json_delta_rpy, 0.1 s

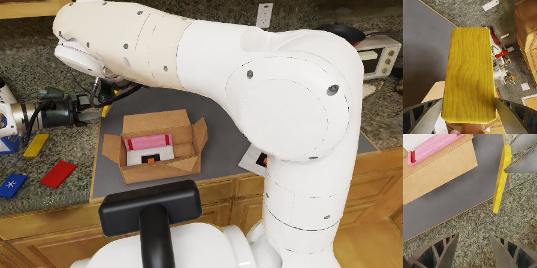R 494 44 368, 70 -3 -71, 35 88 31, 35. L 521 135 260, 35 -90 -27, -31 -38 87, 52. Camera -118 -31 735, 71 -14 -69, -19 -98 0

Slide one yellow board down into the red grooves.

{"right": {"grip": 0.40}, "left": {"position": {"x": -2.4, "y": -5.4, "z": 2.5}, "rotation": {"roll": -0.6, "pitch": 0.2, "yaw": -0.4}, "grip": 0.12}}
